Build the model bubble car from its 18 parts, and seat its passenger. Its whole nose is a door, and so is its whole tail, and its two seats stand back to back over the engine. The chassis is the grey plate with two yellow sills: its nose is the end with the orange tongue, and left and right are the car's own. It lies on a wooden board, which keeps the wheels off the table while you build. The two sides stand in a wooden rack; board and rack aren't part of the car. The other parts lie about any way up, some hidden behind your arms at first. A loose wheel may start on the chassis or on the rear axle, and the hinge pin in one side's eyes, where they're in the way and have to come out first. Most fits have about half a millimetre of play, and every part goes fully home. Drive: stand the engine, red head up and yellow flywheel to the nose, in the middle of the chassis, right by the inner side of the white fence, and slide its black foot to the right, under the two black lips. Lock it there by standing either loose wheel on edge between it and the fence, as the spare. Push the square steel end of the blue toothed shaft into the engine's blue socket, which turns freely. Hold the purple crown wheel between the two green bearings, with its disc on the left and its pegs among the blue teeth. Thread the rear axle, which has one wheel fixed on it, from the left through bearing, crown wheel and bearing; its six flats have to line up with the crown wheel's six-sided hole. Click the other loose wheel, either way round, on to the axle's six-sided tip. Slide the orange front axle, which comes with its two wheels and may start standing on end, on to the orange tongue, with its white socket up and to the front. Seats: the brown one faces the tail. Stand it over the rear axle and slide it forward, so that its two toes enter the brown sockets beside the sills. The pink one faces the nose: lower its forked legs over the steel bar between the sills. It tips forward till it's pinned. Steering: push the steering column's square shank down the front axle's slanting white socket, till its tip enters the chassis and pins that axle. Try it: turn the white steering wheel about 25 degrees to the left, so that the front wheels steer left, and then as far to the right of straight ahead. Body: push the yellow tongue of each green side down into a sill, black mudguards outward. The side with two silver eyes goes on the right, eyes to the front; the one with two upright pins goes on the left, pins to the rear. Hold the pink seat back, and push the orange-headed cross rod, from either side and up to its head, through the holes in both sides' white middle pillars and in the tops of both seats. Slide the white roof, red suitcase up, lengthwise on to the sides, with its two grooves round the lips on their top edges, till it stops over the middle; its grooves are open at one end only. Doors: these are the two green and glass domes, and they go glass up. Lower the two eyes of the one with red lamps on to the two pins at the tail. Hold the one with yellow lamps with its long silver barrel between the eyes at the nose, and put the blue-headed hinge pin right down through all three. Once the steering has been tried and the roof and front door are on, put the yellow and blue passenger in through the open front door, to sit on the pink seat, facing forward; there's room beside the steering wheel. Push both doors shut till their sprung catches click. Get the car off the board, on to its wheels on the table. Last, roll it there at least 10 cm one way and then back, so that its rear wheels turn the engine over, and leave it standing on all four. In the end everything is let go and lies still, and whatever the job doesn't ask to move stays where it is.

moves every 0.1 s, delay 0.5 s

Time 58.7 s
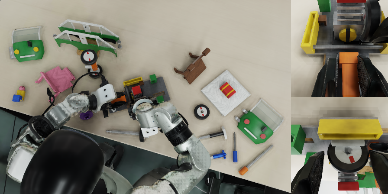C572 R490719318487586549404502470058e527681267 L479725321583550526530501404022e408703280

R518495487495517512500
R520498487495518512500
R522499488495519511500
R524500488496519510500
R525501488496519510500
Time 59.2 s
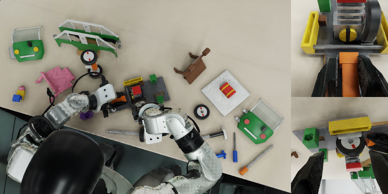C572 R495712311485587547402492483058e532677261 L479725321583550526530501404022e408703280

R526502487496519509500
R527502487496520508500
R530504486496521507500
R531504485497521507500
R532504484497521506500
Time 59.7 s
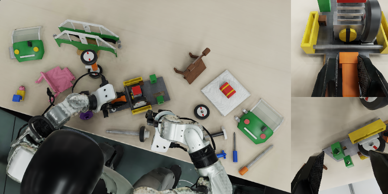C572 R506713305485589543403478514058e537677250 L479725321583550526530501404022e408703280

R533503484497521505500
R533502483497521504500
R534502481496522504500
R535501480497522503500e498490480
R535500480497522502500e497490482
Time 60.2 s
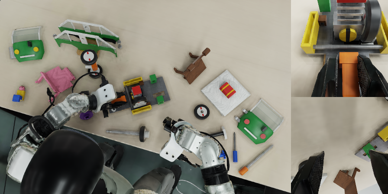C572 R519717297489591540415470544058e539674237 L479725321583550526530501404022e408703280

R535497479497522500500
R533494481497520499500
R523494488498514499500
R519493491499512499500
R518494489498512499500
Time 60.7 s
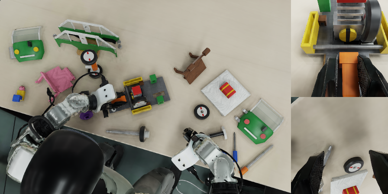C572 R533720287496594534436471572058e539669228 L479725321583550526530501404022e408703280

R518494487497512499500
R515494491498510499500
R512493492498509498500
R510493493498508498500
R509493494498507498500
